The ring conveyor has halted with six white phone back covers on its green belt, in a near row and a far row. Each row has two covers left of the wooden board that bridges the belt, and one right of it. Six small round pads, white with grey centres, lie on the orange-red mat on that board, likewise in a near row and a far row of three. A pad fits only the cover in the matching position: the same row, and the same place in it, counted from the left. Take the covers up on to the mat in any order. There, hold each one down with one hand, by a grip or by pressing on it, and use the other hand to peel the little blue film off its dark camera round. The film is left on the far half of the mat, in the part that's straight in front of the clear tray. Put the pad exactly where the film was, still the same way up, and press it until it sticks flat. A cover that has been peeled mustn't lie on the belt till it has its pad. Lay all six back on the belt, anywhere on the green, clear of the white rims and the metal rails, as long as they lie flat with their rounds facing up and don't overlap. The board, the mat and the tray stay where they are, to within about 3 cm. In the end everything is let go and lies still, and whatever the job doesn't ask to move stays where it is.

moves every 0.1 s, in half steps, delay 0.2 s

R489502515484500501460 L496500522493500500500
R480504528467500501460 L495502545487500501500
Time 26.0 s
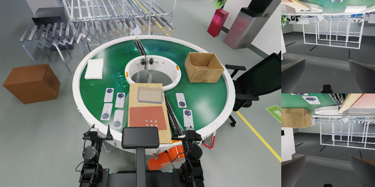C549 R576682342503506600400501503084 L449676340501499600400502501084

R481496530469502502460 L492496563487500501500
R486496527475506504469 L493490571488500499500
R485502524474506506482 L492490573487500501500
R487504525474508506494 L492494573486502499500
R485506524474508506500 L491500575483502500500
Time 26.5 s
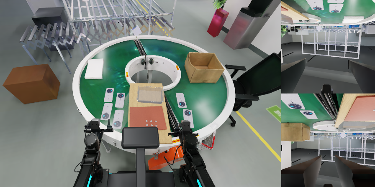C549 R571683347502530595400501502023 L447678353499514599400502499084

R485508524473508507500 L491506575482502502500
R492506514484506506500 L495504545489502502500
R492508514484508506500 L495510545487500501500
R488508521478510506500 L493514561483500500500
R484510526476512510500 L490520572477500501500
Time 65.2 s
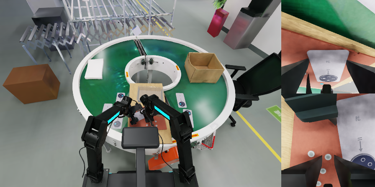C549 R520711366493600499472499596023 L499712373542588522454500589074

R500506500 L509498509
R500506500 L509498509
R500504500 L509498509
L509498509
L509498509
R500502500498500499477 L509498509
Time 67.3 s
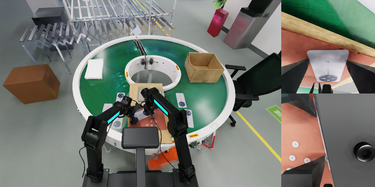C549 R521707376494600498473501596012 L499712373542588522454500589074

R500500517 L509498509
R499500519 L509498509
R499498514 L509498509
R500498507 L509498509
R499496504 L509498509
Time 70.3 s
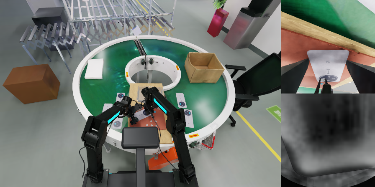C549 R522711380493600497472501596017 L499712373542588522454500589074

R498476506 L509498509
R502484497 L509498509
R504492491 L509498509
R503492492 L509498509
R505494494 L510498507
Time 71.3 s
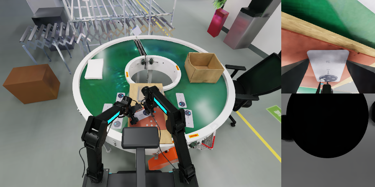C549 R521708381493600498472500596018 L499712373542588522454500589074

L510498507
L509498509
L509498509
R502500501501500498487 L509498509
R502500501501500498487 L509498509
R502506501 L509498509
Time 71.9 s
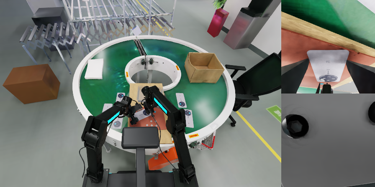C549 R521708381493600498472500596014 L499712373542588522454500589074

R502512501 L509498509
R502518501 L509498509
R500514503 L509498509
R499512502 L509498509
R500516500 L509498509
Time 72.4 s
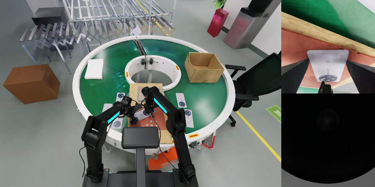C549 R522709381493600498472500596001 L499712373542588522454500589074

R500512500 L509498509
R500508500 L509498509
R500508500 L509498509
R502508501 L509498509
R503508500 L509498509
R500508500 L510498507
R500508500 L509498509
R500508500 L509498509
R502506501 L509498509
R502488501498498499540 L509498509
R502468501500496497540 L509500509
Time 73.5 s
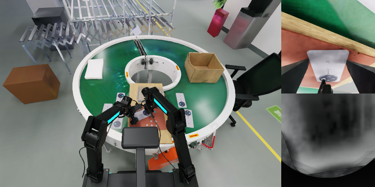C549 R521710381493600499472499596001 L499712373542588522454500589074

R527446510505484494540 L509480509
R553428519509472491540 L509460509
R569442525510468490537 L499438512504494498490
R573458525510468490520 L490418520505486496490
R564470524509472491507 L485414524505484496490
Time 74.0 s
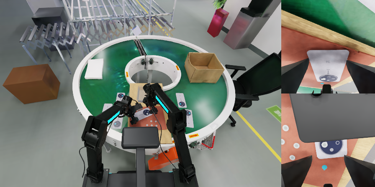C549 R527702385497600502461497592070 L499710373542589521454501589074

R560476526509472494500 L468434534504480495490
R559476528509472494500 L454452543502476497490
R561478529510472493500 L447458553505472496490
R539484521508482496500 L469470537505482496490
R538486522510480497500 L469476537504482495490
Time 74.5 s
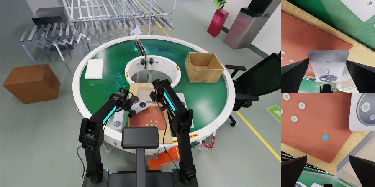C549 R543698391502600507442495582083 L492697380538588528441500581074

R546488525511476495500 L459478547504478495490
R558488532512474494500 L445476556505472496490
R542488523509482494500 L465478539507482497490
R540490524510482497500 L468482538505484496490
R545494527511476495500 L459484550505480496490
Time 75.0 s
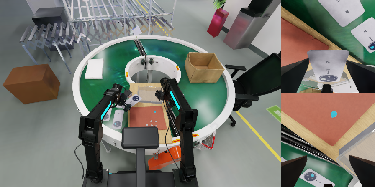C549 R555697397504599513430494571083 L481696390533588534428500569074

R558494532512474497500 L442486560505472496490
R540490524510482497500 L462484539507482497490
R534492525510480497500 L466486537507482497490
R541496529511476495500 L459488550507478497490
R555502537513474495500 L442492560507472497490
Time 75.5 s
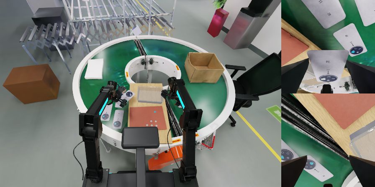C549 R567699401506598518420494560083 L471696398527588538418500557074

R539502525510482497500 L460490542507482497490
R531506525508480499500 L465490542507482497490
R536510528510476497500 L459494550507478497490
R552514535511474495500 L444500558507474497490
R537506527508482499500 L459494540506482499490
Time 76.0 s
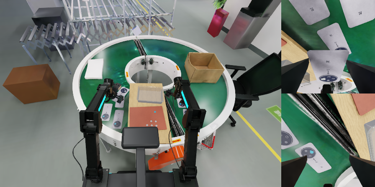C549 R578700407506597525411494546083 L462698408521588542410500544074

R532510528508478499500 L463496538506482499490
R537516534511474498500 L461500548507478497490
R546520538514472498500 L447510553507474497490
R553530536513472495500 L448512549506474499490
R546538535513468495500 L456512545507476497490
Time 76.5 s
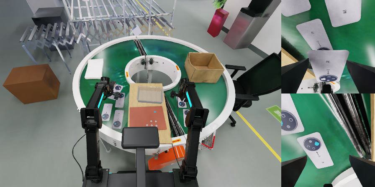C549 R588705411505595529405496532083 L453702417514588545405500530074

R537538534513470495500 L464510540507478497490
R522546528515472496500 L469510537508480499490
R514556525515472496500 L471512533507482500490
R508556523514474498500 L475510534508484499490
R501526523512484501500 L478514531508484499490
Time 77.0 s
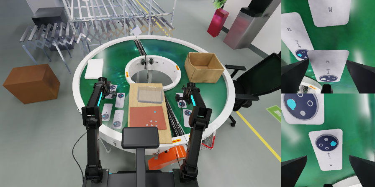C549 R601718416504593537401500511083 L442711425505589546401500511074

R497500518509492501500 L479518526508482499490
R494486515508496503500 L485518524510484500490
R493488513506496502500 L489516522510486500490
R492488511505498504500 L493510520510490500490
R492488511505498504500 L497504518510496500490
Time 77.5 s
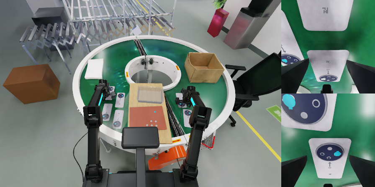C549 R603725417502592540400502503083 L438720428500589545400500499074

R494490508 L500494517510498500490
R496494505 L500492517510498500490
R499496504 L500494517510498500490
L500492517507500500490
L500492517507500500490
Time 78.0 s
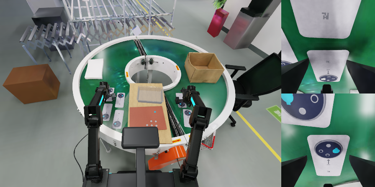C549 R602724418501591541400500502083 L438725428499589546400500497074

L499494514507500500490
L498496513508498499490
L499498512507498500490
L499496512506500499490
L499494512506500499490
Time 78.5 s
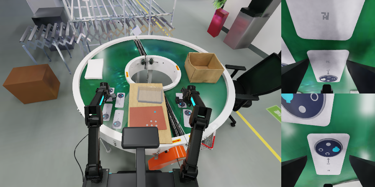C549 R602724418501591542400500502083 L438727429498588547400500496074

L500496510
L500496510
L500494510
L500496510
L499496509
L499496509
L500494510
R500506500 L500494510
R498512499 L499496509
R500516497 L499496509
R500514497 L499496509
R500512500 L499496509
R500514500 L500496507
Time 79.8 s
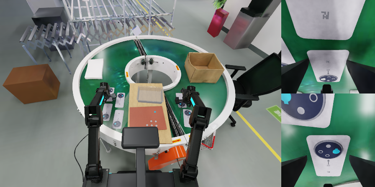C549 R602725419501591542400500502083 L438727429498588548400500496074

R500510497 L500496503
R500506497 L500496503
R500504497
R500504497
R500504497
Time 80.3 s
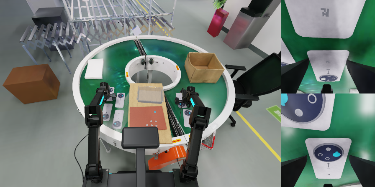C549 R602727419501591542400500502083 L437727430498587549400500496074

R501504496
R501504496
R501502496
R501502496
R500502497
R500502497
R500502497
R500502497
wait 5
R500502497500500500475 L498500499500500500514
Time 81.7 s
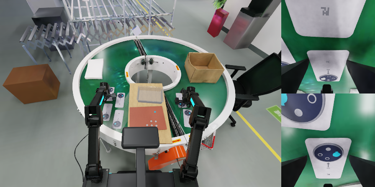C549 R602727419500591542400500502083 L438727430499587549400500496074

R498502499500500500475 L498500499500500500511
R500502500500500500486 L500500500500500500508
R500502500500500500486
R500482500500500500486
R500462500
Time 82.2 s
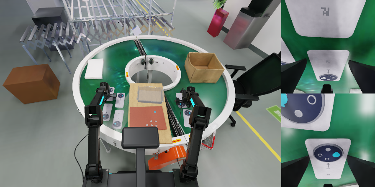C549 R602727418500591542400500502074 L438727430499587549400501496083

R494436498501488498490
R489414502506474499490
R489412509508472499490
R473420503509470501490
R459426492507468500490
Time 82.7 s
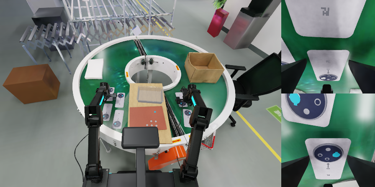C549 R601719416497592538400500493074 L438727430499587549400501496083

R460432494507470500490
R452432495509468501490
R445438490509466501490
R448442490509470501490
R442446488509470501490
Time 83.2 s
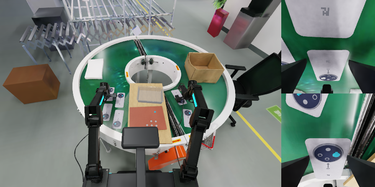C549 R593707412488593536404500471074 L438727430499587549400501496083

R438452483506468502490
R442456485508470503490
R440458484508468503490
R435460481508466503490
R440464484508470503490
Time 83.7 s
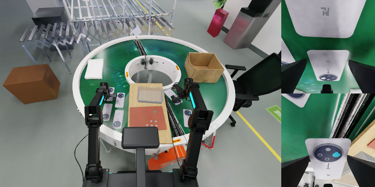C549 R580699407480592532414499449074 L438727430499587549400501496083

R436466483508470503490 L501484498500502500500
R434466479508468503490 L501468498501504498500
R437468482508470503490 L500462500503506500500
R434470482508470506490 L515456493507518497500
R432474478506468505490 L528458481509528494500
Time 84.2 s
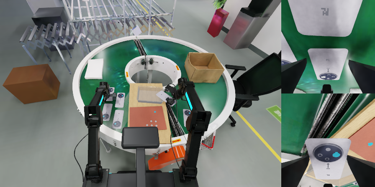C549 R566694401473593526429499430074 L437724430499588548400501497083

R436476479506472505490 L532460486510530493500
R434478479506470505490 L535460486512532494500
R429480479508468506490 L541466478512534494500
R435480481508470506490 L540470479510530493500
R434482479508470506490 L541472480512532494500
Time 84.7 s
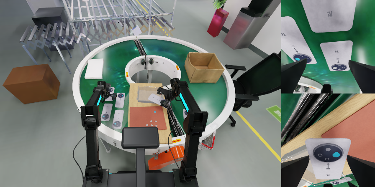C549 R552693394468593519447499415074 L443717424512585551401505516083

R430488477506468505490 L547474475512534494500
R436490479505472506490 L544476477512532494500
R434496479505470506490 L549474476513534492500
R430502477505468506490 L554474470513538492500
R447502484505476506490 L546478477510532493500
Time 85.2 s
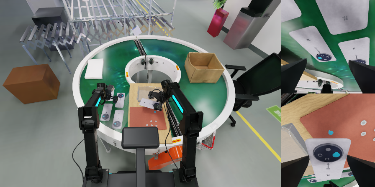C549 R537694387464593511468499405074 L451712417529582550408509538083

R449510485504476508490 L550476475513534492500
R448516490505474506490 L557478462513540492500
R453524493505474506490 L566476456515546489500
R456526493504476508490 L570476454515548489500
R471524499504480508490 L568478453515546489500
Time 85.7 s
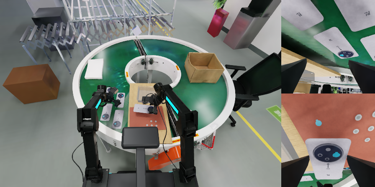C549 R526699382463593503488498401074 L462709408546576545422511561083

R480524503505482506490 L569480451514548488500
R485520507505488506490 L568482450514548488500
R489516509504494508490 L567484447513548489500
R489512509506498509490 L568486446514546488500
R489510509506498509490 L567486445514546488500
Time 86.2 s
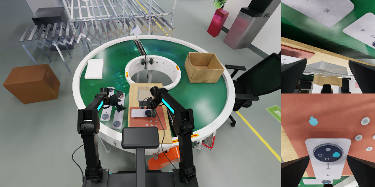C549 R523708380463593497501497400074 L476706398566568532449509585083

R489498509504498508490 L543488464509530491500
R489496512504500508490 L538490468509528491500
R490498510504500508490 L538494468509528491500
R490500510505500506490 L543494464507528490500
R491498509504500505490 L530496475503520492500
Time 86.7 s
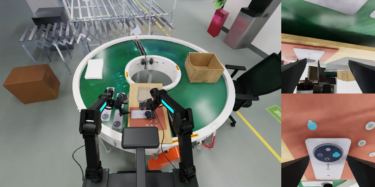C549 R523711380462592497502498400074 L487705389576563518474505596083

R491496509504500505490 L522504479503516492500
R491498509504500505490 L521508481502514494500
R491498509504500505490 L520510482502514494500
R491498509504500505490 L518506486502514494500
R493498507505500504490 L516504484502512494500
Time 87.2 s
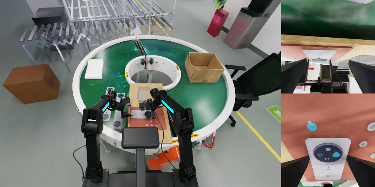C549 R522712380461592497502498400074 L492707384579560509487502599083

R493500507505500504490 L519504484500512493500
R493500507 L518504486500510493500
R494500508 L515504486502510494500
R494500508 L513500489501506496500
R493500507 L509496491499504494500
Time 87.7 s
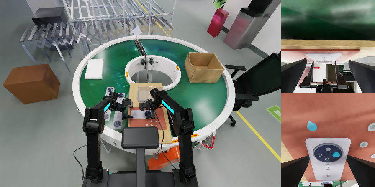C549 R522712380461592498502499400074 L494709382581559504494501600083

R493500510 L506496495
R493500510 L506496495
R494500508 L506496495
R493500507 L506496495
R493500507 L505496496
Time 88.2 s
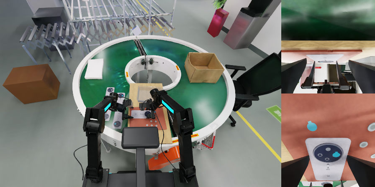C549 R522712380461592498502499400074 L495709382581559503496500600083

R493500510 L502498497
R493500510
R493500507
R493500507
R491500509
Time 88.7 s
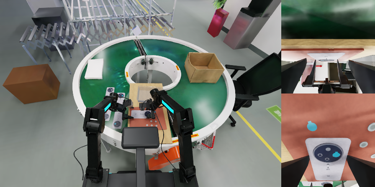C549 R522712380461592498502499400074 L495709381582557503496501600083

R494500508502500504514 L501506498
R494500508502500504511 L504512495
R494490508504500498508 L504514498
R495480514507500493500 L502512501
R500476507507500480500 L500508503502502501500
R505474496503502472500 L500506503
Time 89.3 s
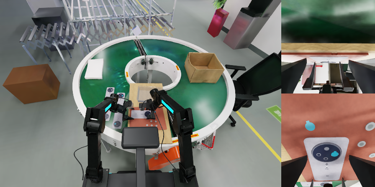C549 R522712380463593497502498400083 L496711380582557502497501600083

R502484497501502481500 L500504500
R505490494501502481500
R508490496502502480500
R505486496502502480500
R504492495502502480500
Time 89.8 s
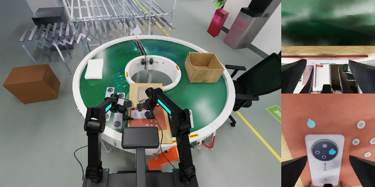C549 R524709378482598498503498400083 L496712380582557501498501600083

R507496493504502478500
R506496495504502481500
R502494501504502491500
R498494506
R497492508
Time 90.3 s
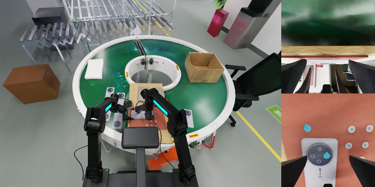C549 R526709376501600498503498400083 L496712380582557501498501600083

R495492506
R495492506
R495492506
R495494506
R495494504
R495496504
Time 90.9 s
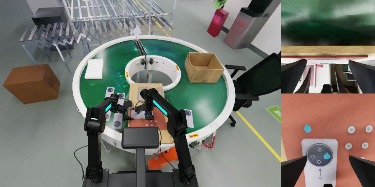C549 R526708376502600499503499400083 L496712380582557501498501600083

R496496502
R497496500
hold
hold
hold
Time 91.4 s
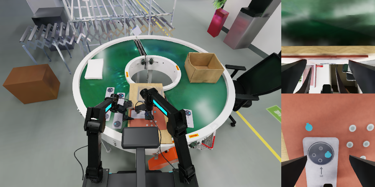C549 R525708376501600500502500400083 L496712380582557501498501600083

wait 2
R500500500500502500460 L499502502500500500475
R500502500500500500460 L499502502500500500475
R500502500500500500460 L500502500500500500485
R500500500500500500470 L500502500500500500485
R501500498498500499483 L500500500500500500485
R501502498498500499494
